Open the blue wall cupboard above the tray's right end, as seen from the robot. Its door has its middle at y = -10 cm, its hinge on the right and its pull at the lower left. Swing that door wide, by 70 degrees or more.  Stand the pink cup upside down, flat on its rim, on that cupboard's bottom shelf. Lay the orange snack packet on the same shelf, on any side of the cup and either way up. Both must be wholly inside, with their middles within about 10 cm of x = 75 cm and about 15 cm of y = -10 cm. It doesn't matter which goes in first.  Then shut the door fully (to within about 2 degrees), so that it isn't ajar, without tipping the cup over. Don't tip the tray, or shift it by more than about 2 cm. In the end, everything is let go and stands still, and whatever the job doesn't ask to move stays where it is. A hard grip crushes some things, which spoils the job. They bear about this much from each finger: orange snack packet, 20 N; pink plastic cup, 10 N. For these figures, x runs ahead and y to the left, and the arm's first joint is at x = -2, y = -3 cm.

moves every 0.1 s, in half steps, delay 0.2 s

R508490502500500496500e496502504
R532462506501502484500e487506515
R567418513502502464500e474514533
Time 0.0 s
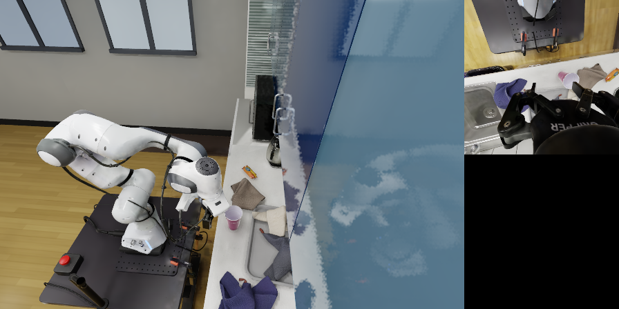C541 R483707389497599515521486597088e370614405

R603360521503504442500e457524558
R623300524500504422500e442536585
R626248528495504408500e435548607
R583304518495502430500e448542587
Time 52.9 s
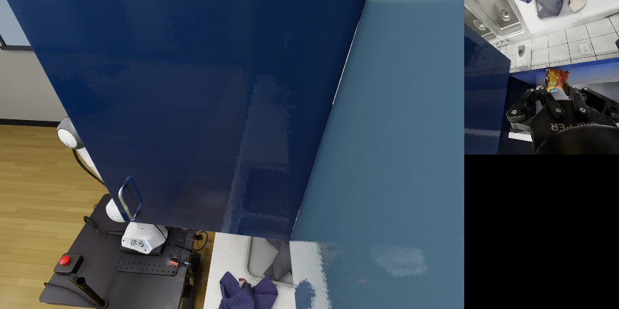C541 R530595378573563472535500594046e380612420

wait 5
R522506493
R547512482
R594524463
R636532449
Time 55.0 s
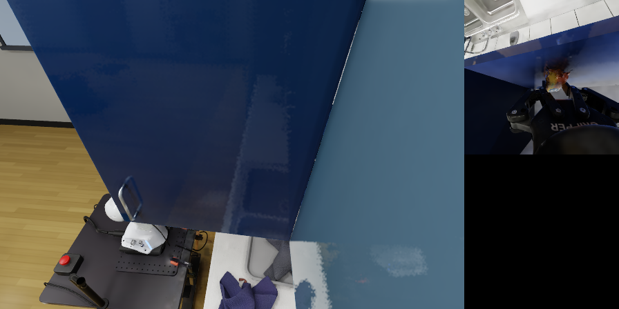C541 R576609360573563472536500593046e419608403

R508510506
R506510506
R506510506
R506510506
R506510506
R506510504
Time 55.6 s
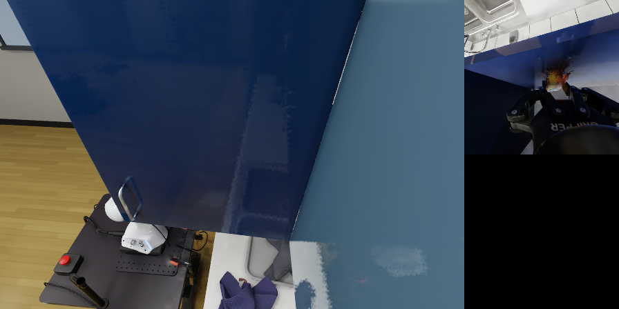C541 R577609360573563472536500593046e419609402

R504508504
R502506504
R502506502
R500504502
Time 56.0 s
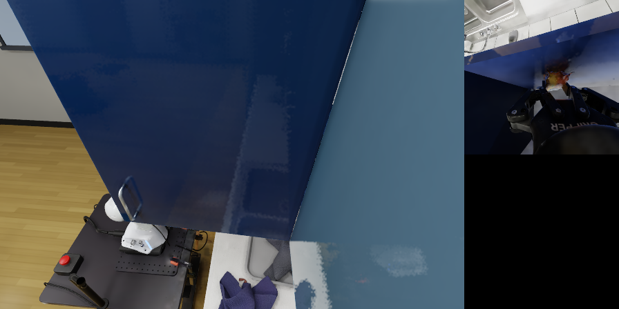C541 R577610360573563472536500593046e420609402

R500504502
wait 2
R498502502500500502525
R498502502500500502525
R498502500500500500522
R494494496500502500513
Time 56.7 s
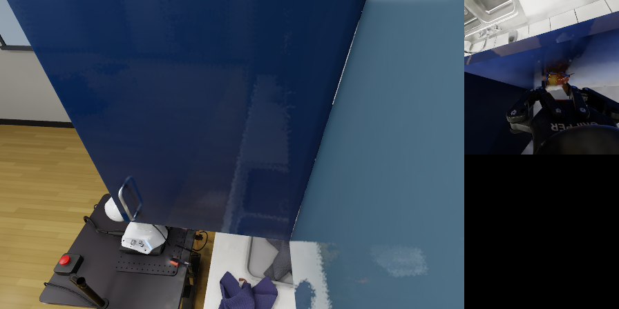C541 R578611361573563473535500594057e420609402

R490488494
R490486494
R490488494
R490490494
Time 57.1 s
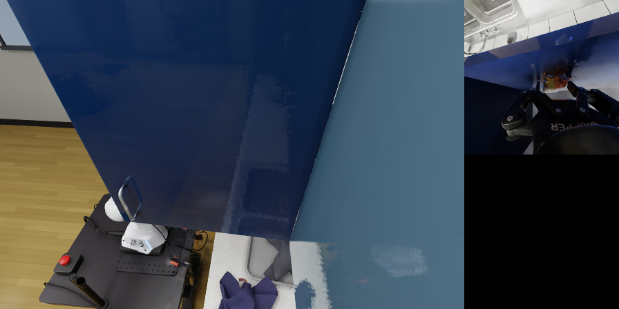C541 R579612361572564473535499594070e421609402

R492494496
R494500498
hold
R500504502
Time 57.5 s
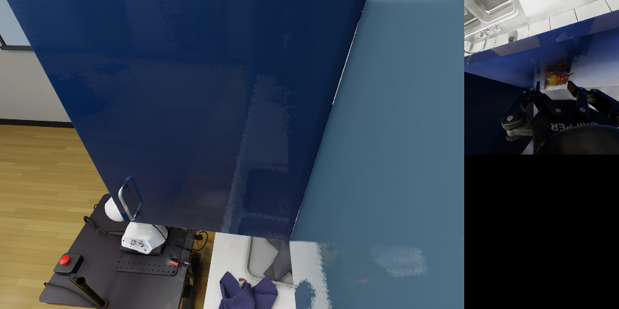C541 R577610360573563472536500593070e420609402

R480490509
R459478516
R433468527
R412464536
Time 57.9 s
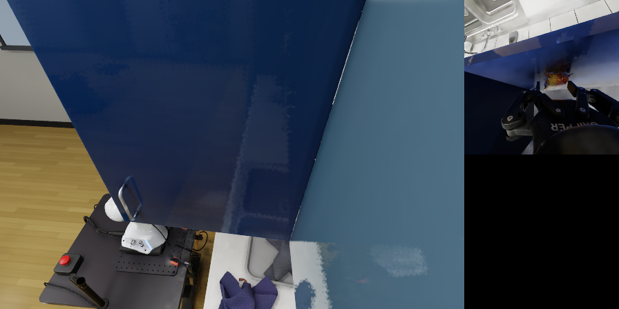C541 R576609361572563472536500593070e418608403

R384474548502498500518
R365482557502496500518
R351504563504496504515
R343520568508496506506
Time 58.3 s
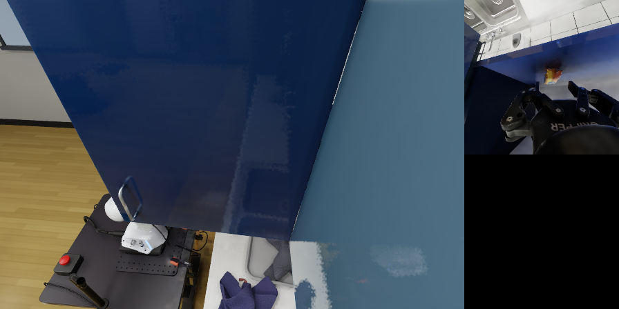C541 R564602365572563471538500593082e408608409

R363560571519496511500
R387592572529496515500
R427638572543498522500
R459668570553500527500
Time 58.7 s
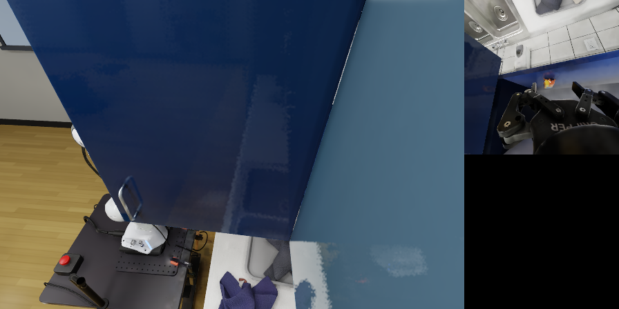C541 R543605375569568475539495592088e393608417

R481686569561502529500
R495692568568504531500
R493688568572508531500
R491684569574512530500
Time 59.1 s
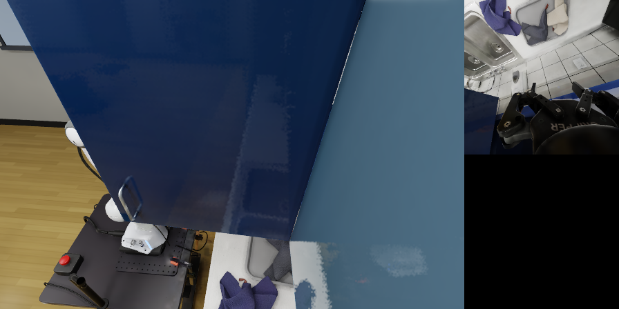C541 R537631384556583494543478588088e388609418

R481680565575518528500
R473676563575522528500
R459672558577530528500
R449670555577534528500
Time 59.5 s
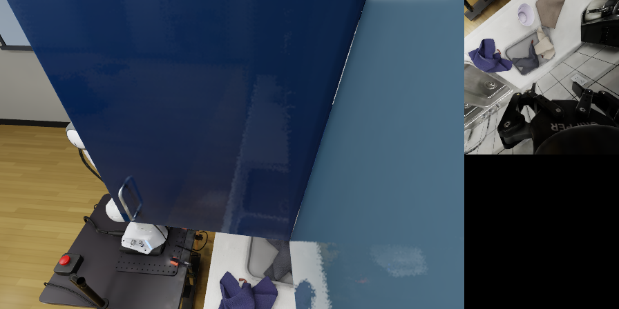C541 R533659393541588522555457572088e391608415

R440666549578540530500
R434666545580542532500
R434666539580544534500
R436666535580544536500
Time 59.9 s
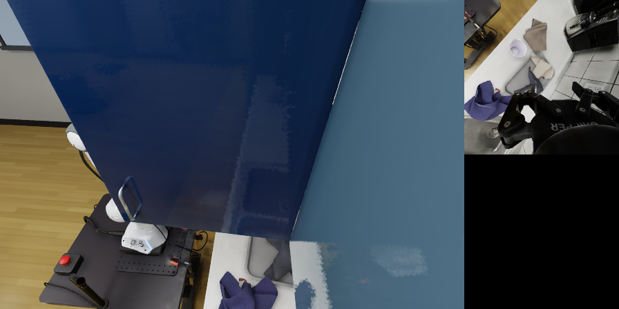C541 R524685399533581548573446541088e394608412

R439666527578542538500
R443666521578540540500
R449668513578536542500
R454670504578534542500
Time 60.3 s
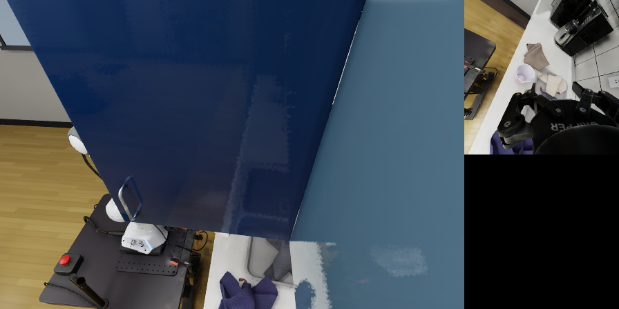C541 R512710405529564571589455505088e403607405

R458676496580532544500
R462680492580532544500
R473658489568528537500
R489634487555522527500
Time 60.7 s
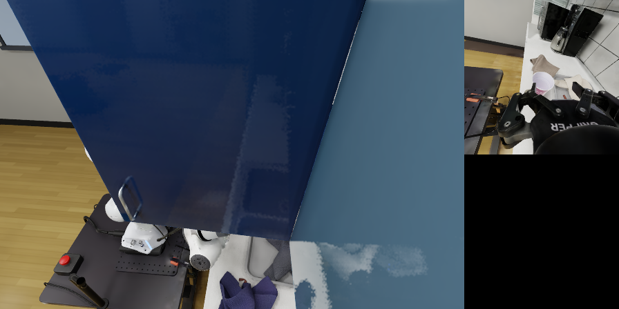C541 R501734407528540587596482478088e423612391

R507588488535516516500
R519550487518510507500
R525520489506508500500
R525504489502506498500
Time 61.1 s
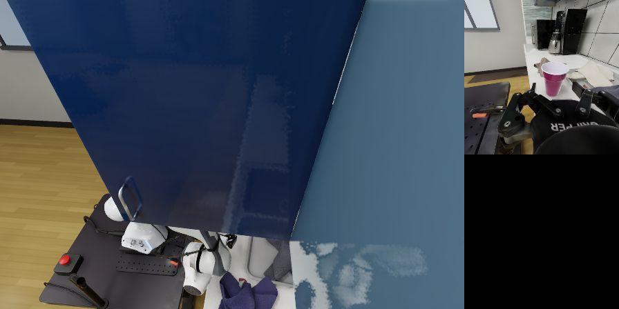C541 R496750407530523592595502468088e441622377

R522500491500506496500
R518502493500506498500
R512504495
R506504498
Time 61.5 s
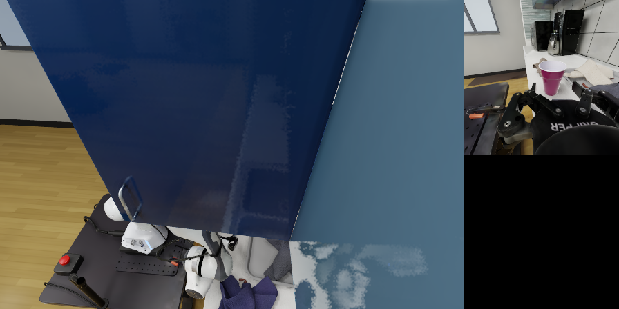C541 R498750406532522592595501467088e443624375

R504506500
R500506500
R500506500
R498506500
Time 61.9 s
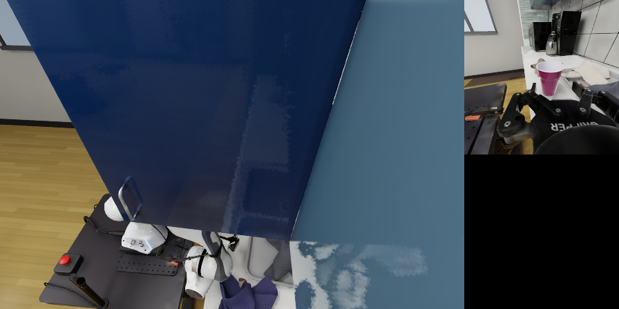C541 R499750405533522592594501466088e443624375

R500504500
hold
hold
hold
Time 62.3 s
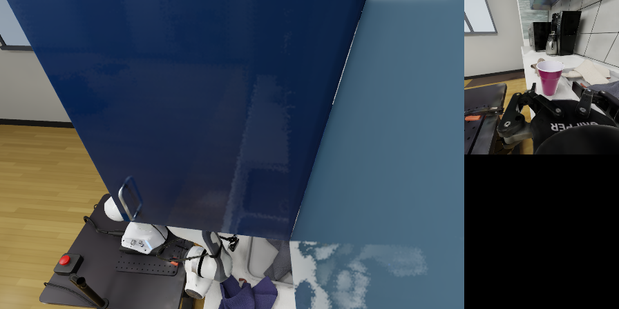C541 R500750405533522592594501466088e444625375

R505512512
R507522524
R514538543
R517550561
R519552569
R519548569
R519536563
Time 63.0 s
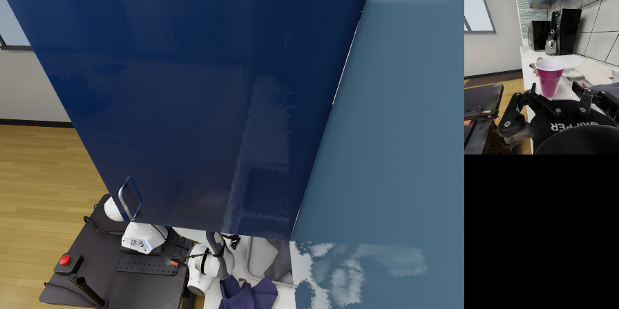C541 R502755412534521592594500465088e448627375

R519526555
R519518551
R518514549
R514512541
